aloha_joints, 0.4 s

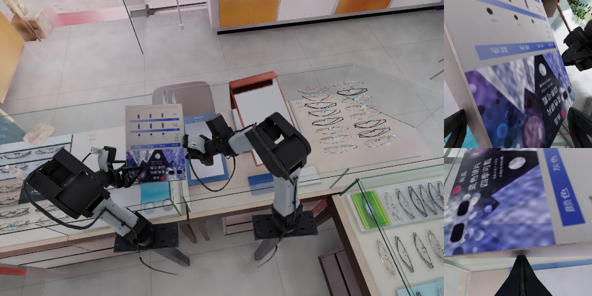R joints 33 106 45 12 -43 -42, 268 82 248, 3 84 -54, 100 0 5, 0. L joints 51 95 42 -60 61 84, 228 276 289, 56 -69 -45, -52 -72 46, 98. Camera -177 -27 1090, 49 -2 -87, -8 -100 -2
[0.885, 1.650, 0.736, -1.041, 1.067, 1.458, 1.00, 0.579, 1.850, 0.788, 0.216, -0.758, -0.726, 0.00]

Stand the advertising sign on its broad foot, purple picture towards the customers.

[0.873, 1.655, 0.747, -1.061, 1.053, 1.442, 1.00, 0.580, 1.847, 0.789, 0.214, -0.756, -0.724, 0.00]
